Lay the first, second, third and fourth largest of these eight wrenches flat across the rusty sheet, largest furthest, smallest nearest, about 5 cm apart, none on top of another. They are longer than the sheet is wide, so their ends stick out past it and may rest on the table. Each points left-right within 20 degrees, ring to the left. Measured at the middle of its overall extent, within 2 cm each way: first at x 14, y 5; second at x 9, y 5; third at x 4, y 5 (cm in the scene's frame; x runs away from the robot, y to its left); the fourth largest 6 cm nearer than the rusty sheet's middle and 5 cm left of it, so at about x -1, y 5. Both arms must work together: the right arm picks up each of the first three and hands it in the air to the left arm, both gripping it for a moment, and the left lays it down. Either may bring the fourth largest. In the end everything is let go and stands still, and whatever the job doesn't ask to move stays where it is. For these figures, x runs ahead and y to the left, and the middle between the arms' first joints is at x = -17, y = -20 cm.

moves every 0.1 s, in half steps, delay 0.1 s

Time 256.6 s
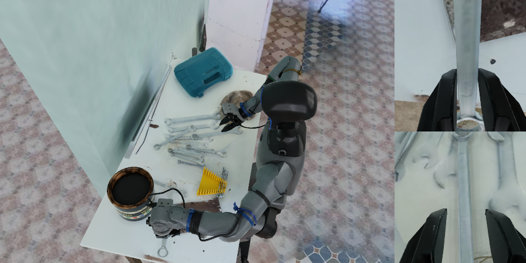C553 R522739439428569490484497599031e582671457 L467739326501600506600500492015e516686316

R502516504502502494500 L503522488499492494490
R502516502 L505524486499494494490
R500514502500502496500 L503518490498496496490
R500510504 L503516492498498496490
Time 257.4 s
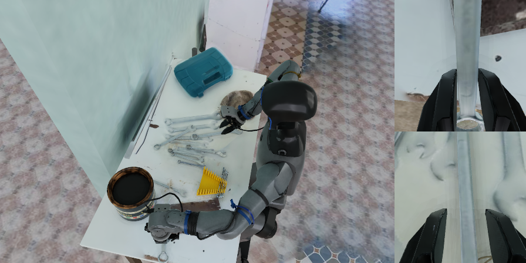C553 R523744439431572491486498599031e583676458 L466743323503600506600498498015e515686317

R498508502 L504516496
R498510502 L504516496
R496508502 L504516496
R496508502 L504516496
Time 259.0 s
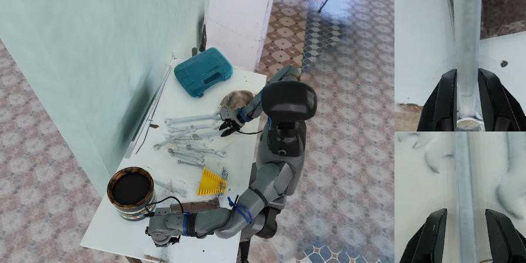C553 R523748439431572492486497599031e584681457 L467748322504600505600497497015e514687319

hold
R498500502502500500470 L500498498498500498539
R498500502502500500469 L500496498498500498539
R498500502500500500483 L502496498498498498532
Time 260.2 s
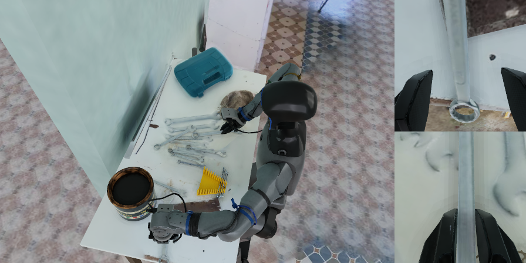C553 R523746440431572492484496599013e584678458 L468742324502600507600499491053e516683315

R494472496497500508490 L512482523510518505500
R494468498498500506490 L514478525511520507500
R492468495496500506490 L512482527512520505500
R492468495496502506490 L512480525512518505500
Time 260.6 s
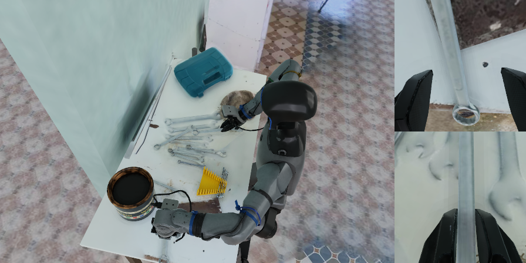C553 R523742440429570492484495599013e583674457 L470739328500599512598503481053e519681313

R494468496496502504490 L512478525512520505500
R494468496 L512476523511520507500
R494474498 L510482521510516505500
R492484495 L505490512506510502500
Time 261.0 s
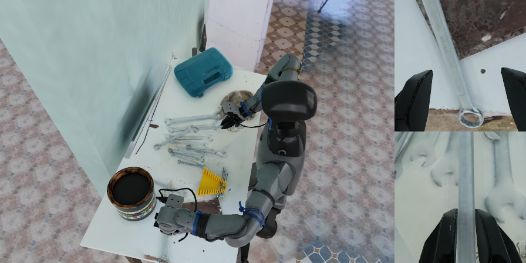C553 R523738440429570492484495599013e581668457 L472735332498598518595507471053e521679311

R494492498 L501498508
R496496498 L500500502
R496496498 L500500502
R496496498
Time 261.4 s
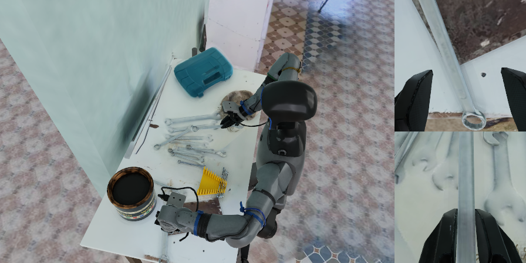C553 R523737440428569492485496599013e580666457 L472734333498598520594508468053e522679311

R496496498
R496496500
hold
hold
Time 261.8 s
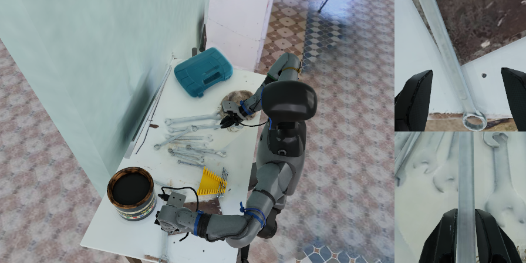C553 R522736439428569492485497599013e580666457 L472734333498598520594509468053e522679311

hold
hold
R490500481502488502490
R479500462504478502490
R467504441506466500490
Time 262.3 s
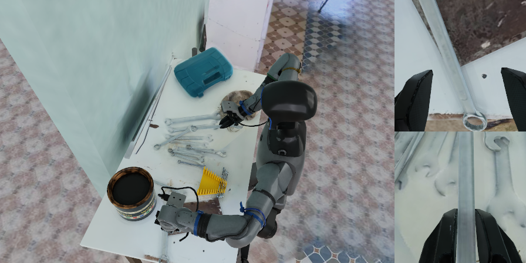C553 R520736438427567490483497598013e580668457 L472734333498598520594509468053e522679311

R468506431508458497490
R484510453506470495490
R488516455509472493490
R480516446508468495490
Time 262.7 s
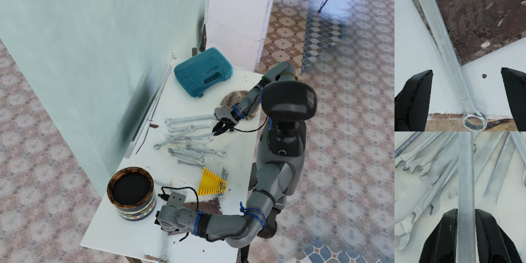C553 R514735427429567476464495593013e579678459 L472734333498598520594509468053e522679311

R478506454506472499490
R485514461508472495490
R478514452508468497490
R476506456506474500490
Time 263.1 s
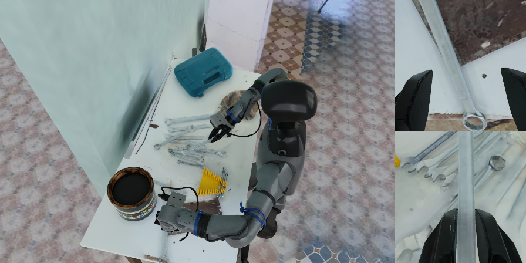C553 R508735418434567466448493585013e573686459 L472734333498598520594509468053e522679311

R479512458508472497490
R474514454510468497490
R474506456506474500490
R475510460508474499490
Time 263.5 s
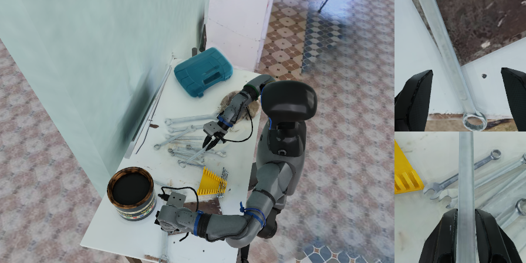C553 R503735408441567455433490573007e562692457 L472734333498598520594509468053e522679311

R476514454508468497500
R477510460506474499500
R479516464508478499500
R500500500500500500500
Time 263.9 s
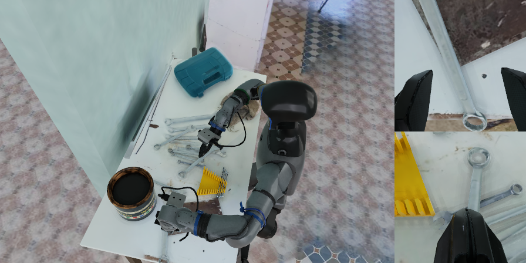C553 R498736399449568447421489561000e553694454 L472734333498598520594509468053e522679311

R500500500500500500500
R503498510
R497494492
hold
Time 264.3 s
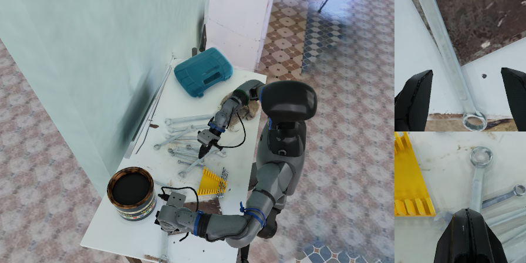C553 R498736399450568447421489560000e553694454 L472734333498598520594509468053e522679311

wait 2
R505494514494506501540
R510488525490512503540
R512482529486514505540
R505480512488508505527
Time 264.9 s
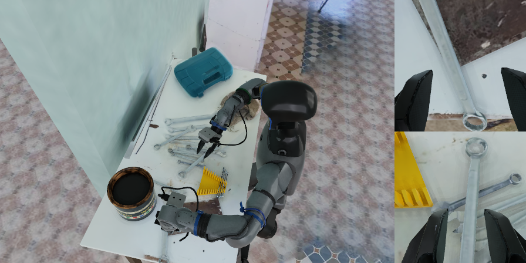C553 R500736403448567447424491564036e556694455 L472734333498598520594509468053e522679311

R503482510490508505514
R505486510492506503505
R507488515492508503500
R505488512492506503500
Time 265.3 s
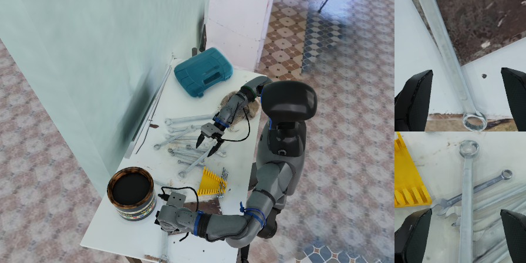C553 R501734405444563446427493568055e561692457 L472734333498598520594509468053e522679311

R505488510492506503500
R505488512494506501500
R505490510494506501500
R503492506
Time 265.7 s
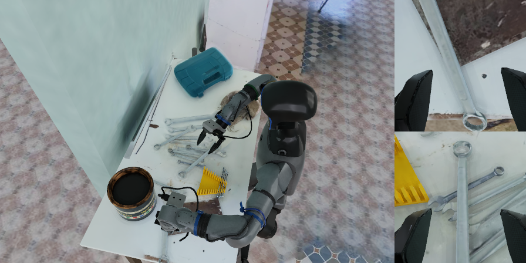C553 R502733408441560446430495572055e565691458 L472734333498598520594509468053e522679311

R500494500
hold
hold
hold
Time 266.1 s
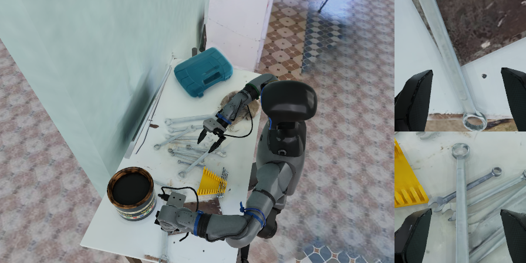C553 R502732408440559446431496572055e566691458 L472734333498598520594509468053e522679311

R508518505509500491470
R513536511515500483470
R515550511518500479481
R515552511516500481500
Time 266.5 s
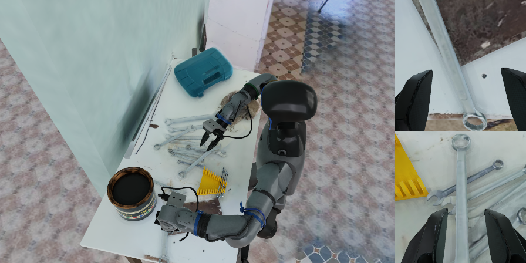C553 R503735409443564449431496572028e565691458 L472734333498598520594509468053e522679311

R509546509511500487500
R507534509509500491500
R501526506506500497500
R501522506
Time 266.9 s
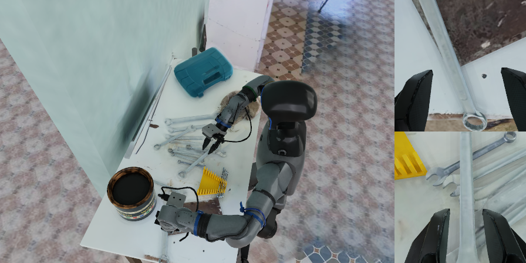C553 R505741410448571452430498572026e563692457 L472734333498598520594509468053e522679311

R500522504
R500522502
R500522500
R500520502
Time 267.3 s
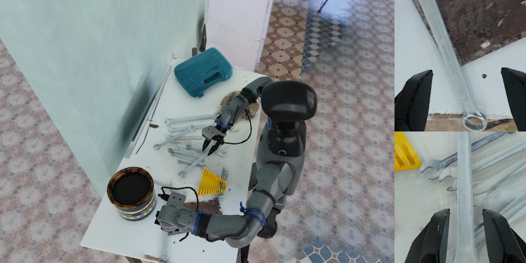C553 R505744410448572453431497572026e563694457 L472734333498598520594509468053e522679311

R502514502
R502510502
R502506500
R500504500
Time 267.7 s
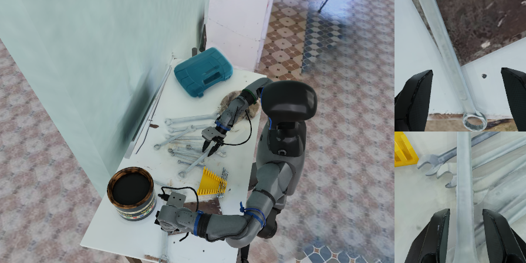C553 R505746410448572453431497572026e563695456 L472734333498598520594509468053e522679311

R502504500
R502504500
hold
hold
hold
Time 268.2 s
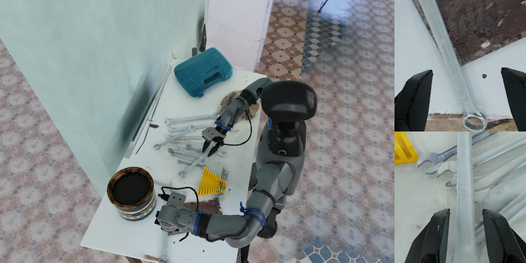C553 R505746410448572453430496572026e563695456 L472734333498598520594509468053e522679311

hold
R500500500500500500474
R500500500500500500474
R500500500500500500487
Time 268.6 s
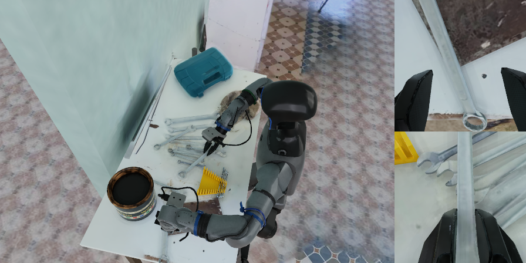C553 R505746410448572453430496572014e563695456 L472734333498598520594509468053e522679311

R500500500500500500488
R500500500500500500488
hold
R500488500498500502490
R500478500496500504490
R500460498494500505490
R495446494491500509490
R495442492491500507490
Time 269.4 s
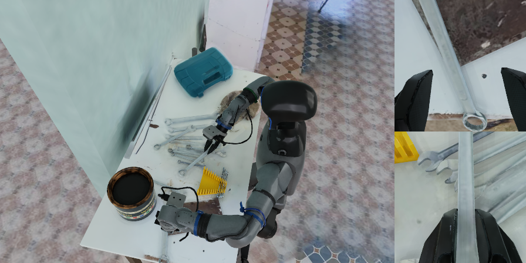C553 R506744411448571453431496572013e564693457 L472734333498598520594509468053e522679311

R495444494494500505490
R494446496
R494448496
R497464494
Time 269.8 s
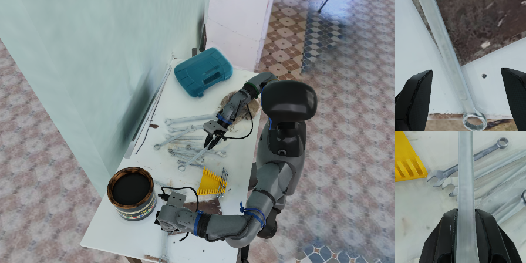C553 R505736411447569452431497572013e564689458 L472734333498598520594509468053e522679311

R496478496
R496488498
R494490500
R494490500
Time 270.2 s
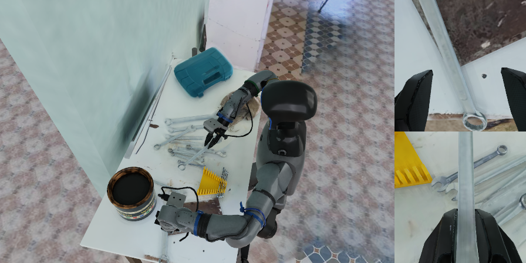C553 R506734410447569451430497572013e564687459 L472734333498598520594509468053e522679311

R494490500
R496490500
R496494498
R498496498
hold
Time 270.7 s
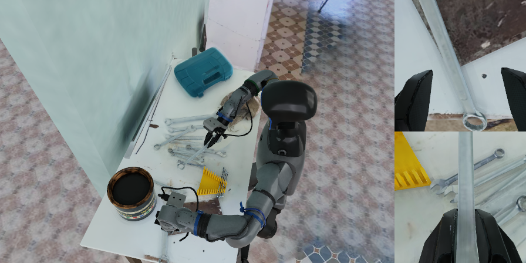C553 R505733410446569451431497572013e564687459 L472734333498598520594509468053e522679311

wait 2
R491506483502486502490
R481510464506472504490
R476520454509462507490
R477530460512460505490
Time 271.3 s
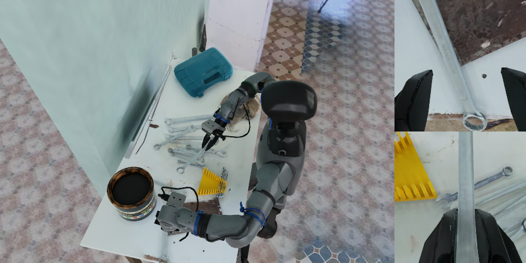C553 R502732405449566445424495564013e560689457 L472734333498598520594509468053e522679311

R476530456512460505490
R472526452511460507490
R469522443510468505490
R465522441510478503490
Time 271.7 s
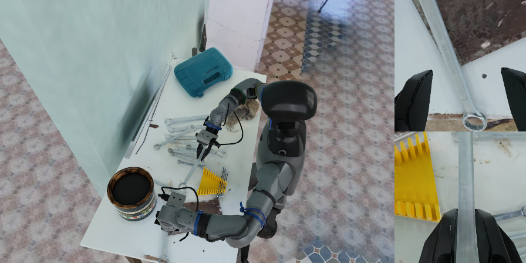C553 R497735395461567437410489543013e549693452 L472734333498598520594509468053e522679311

R463518441508486501490
R463518441508488501490
R461516441508488503490
R461512439508488503490
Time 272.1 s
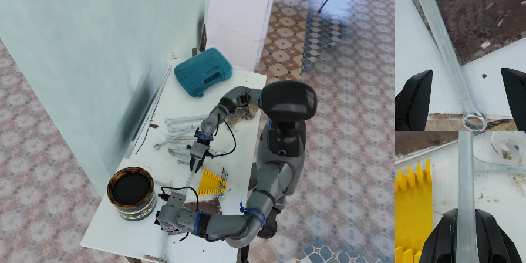C553 R491737382468568434406487532013e538695444 L472734333498598520594509468053e522679311

R463508437506494502490
R465506433
R467504435
R468498447506502502490
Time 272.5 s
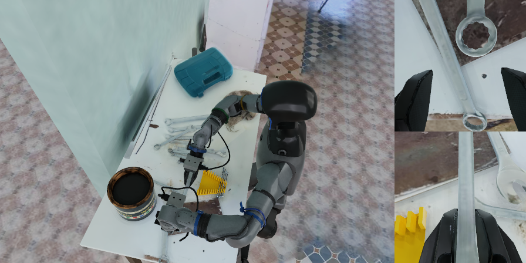C553 R486737368471568432405487527013e530696432 L472734333498598520594509468053e522679311

R473494460506504502490
R479492468
R482492470
R485492483
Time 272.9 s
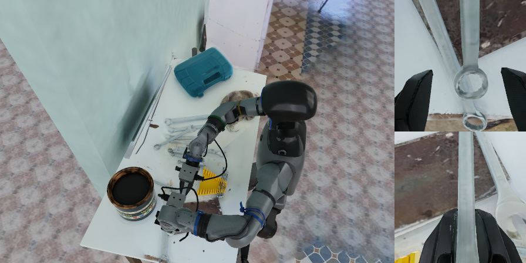C553 R483736360470569434405486528013e526694423 L472734333498598520594509468053e522679311

R486484477
R485474469
R488476471
R493488487
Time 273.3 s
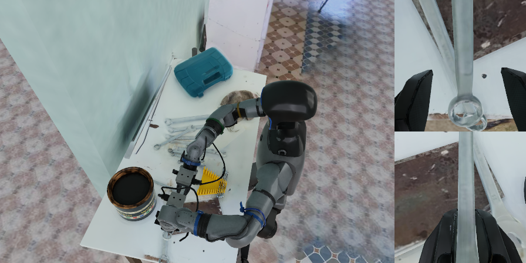C553 R480733355469569434405484528013e525693419 L472734333498598520594509468053e522679311

hold
hold
R500496496
R500496496
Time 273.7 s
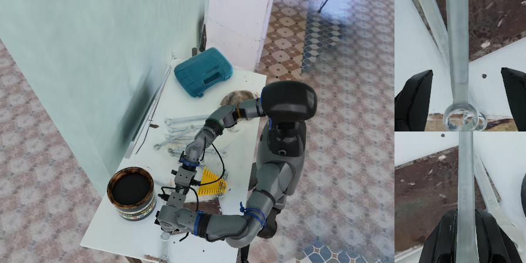C553 R480733355469569435406485529013e524692417 L472734333498598520594509468053e522679311

hold
hold
hold
hold
L498498502500500500460
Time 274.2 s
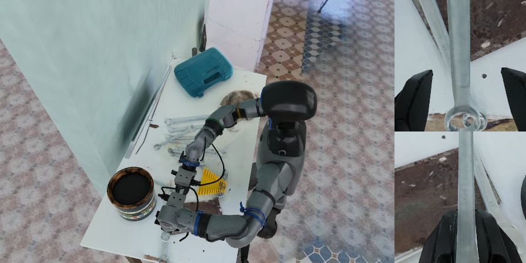C553 R480733355469569435405484529013e524692417 L472734333498598520594509468053e522679311

L494498501500500500460
L492498503500500500460
L492498501500500500479
L496498502500500500487
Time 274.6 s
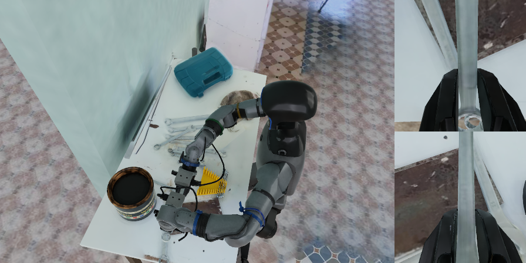C553 R480733354470569435405485528013e524692417 L471734334498598521594509468013e521679311

L498498500500500500487
L498498500500500502487
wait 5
R500500500500498500538
R500500502500498500538
